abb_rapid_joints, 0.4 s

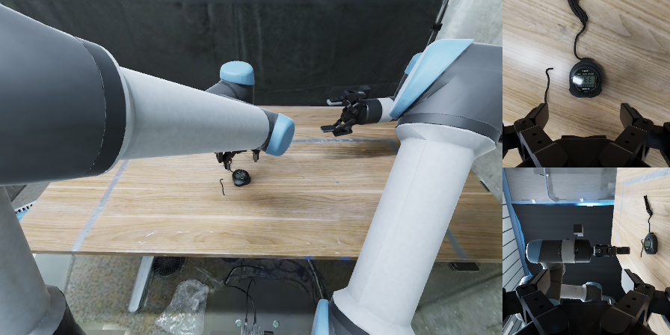R joints -207 -42 63 -21 -37 -90, 625 -195 216, -17 98 0, 0 0 -100, 85. L joints -213 -70 105 -125 -90 -56, 546 59 98, 0 0 -100, 40 -92 0, 85. Camera 29 22 621, 69 1 -72, 1 -100 -1
T_ROB_R: MoveAbsJ [-206.5,-42.4,63.0,-20.6,-36.8,-90.0], vmax, fine, tool0;
T_ROB_R: g_MoveTo 84.9;
T_ROB_L: MoveAbsJ [-212.7,-70.3,105.5,-124.9,-89.9,-56.4], vmax, fine, tool0;
T_ROB_L: g_MoveTo 84.8;

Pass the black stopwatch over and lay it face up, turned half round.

Stop;
